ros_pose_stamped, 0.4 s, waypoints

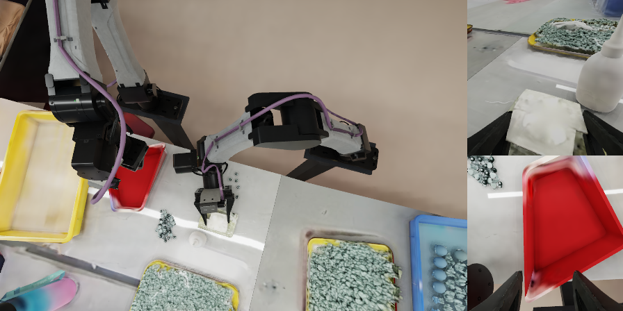R 209 -249 140, 20 -1 -98, -7 -100 0, 42. L 290 -5 33, 89 34 -30, 35 -94 -2, 58. Camera 268 38 745, -23 -6 -97, -26 97 0
right_pose: {position: {x: 0.2090, y: -0.2492, z: 0.1397}, orientation: {x: 0.994, y: -0.034, z: 0.103, w: 0.001}}
right_gripper: {position: 0.0422}
left_pose: {position: {x: 0.2903, y: -0.0052, z: 0.0331}, orientation: {x: -0.794, y: -0.135, z: -0.582, w: 0.114}}
left_gripper: {position: 0.0583}

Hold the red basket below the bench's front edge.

right_pose: {position: {x: 0.2070, y: -0.2500, z: 0.1397}, orientation: {x: 0.995, y: -0.034, z: 0.098, w: 0.003}}
right_gripper: {position: 0.0421}
left_pose: {position: {x: 0.2887, y: -0.0065, z: 0.0640}, orientation: {x: -0.793, y: -0.141, z: -0.583, w: 0.107}}
left_gripper: {position: 0.0170}
